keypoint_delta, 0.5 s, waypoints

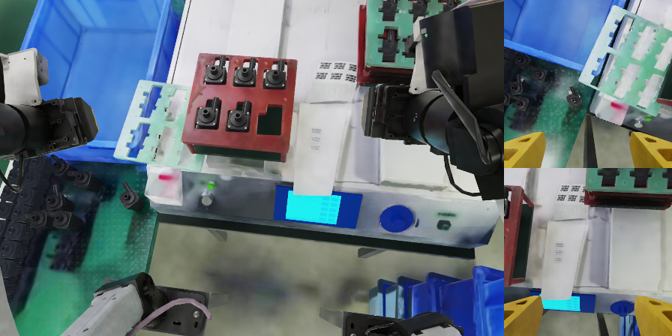R 180 433 232, 3 83 56, 100 0 -6, 62. L -305 455 228, -10 89 45, 97 -1 24, 56. Camera 880, -5 94 33, 100 6 0

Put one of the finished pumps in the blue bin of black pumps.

R318542564513469541503472532 L417605481442503501478502447
